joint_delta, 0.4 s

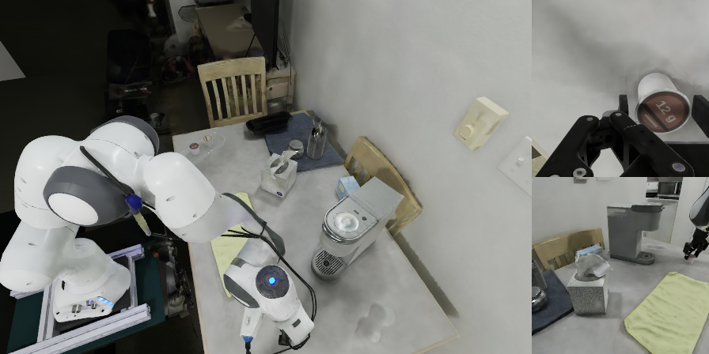R joints -15 32 -14 -125 29 165 -25, 497 -315 40, 14 -9 -99, 50 87 -1, 63. Camera 361 -472 954, 23 61 -76, 93 -36 0

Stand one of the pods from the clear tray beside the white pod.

R499493498498498493500501
